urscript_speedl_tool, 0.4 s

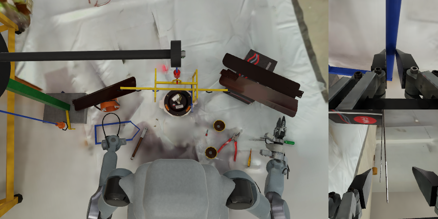R 615 1369 201, 22 0 97, -3 -100 1, 56. L -498 1540 70, -41 91 7, 11 13 -99, 13. Camera 1591, -6 98 19, 100 6 0

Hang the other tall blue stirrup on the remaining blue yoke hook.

speedl(in_tool([0.000, 0.000, 0.000, 0.00, 0.00, 0.00]), a=5) # right
rq_move(113) # right
speedl(in_tool([0.103, -0.047, -0.087, -0.01, 0.64, 0.06]), a=5) # left
rq_move(255) # left
